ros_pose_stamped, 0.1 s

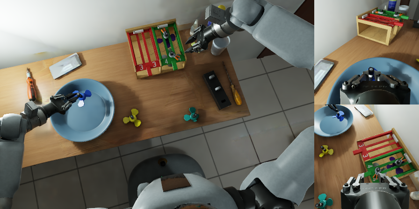R 563 -166 267, 15 48 -86, 95 -30 0, 36. L 504 333 108, 47 -67 -58, -82 -58 0, 15. Camera 160 34 1109, 22 -4 -97, -19 -98 0
right_pose: {position: {x: 0.5631, y: -0.1660, z: 0.2670}, orientation: {x: -0.778, y: -0.571, z: -0.210, w: 0.154}}
right_gripper: {position: 0.0357}
left_pose: {position: {x: 0.5039, y: 0.3334, z: 0.1085}, orientation: {x: 0.788, y: -0.409, z: 0.409, w: 0.211}}
left_gripper: {position: 0.0153}

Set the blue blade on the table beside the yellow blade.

right_gripper: {position: 0.0360}
left_pose: {position: {x: 0.4972, y: 0.2993, z: 0.1277}, orientation: {x: 0.777, y: -0.429, z: 0.403, w: 0.223}}
left_gripper: {position: 0.0000}
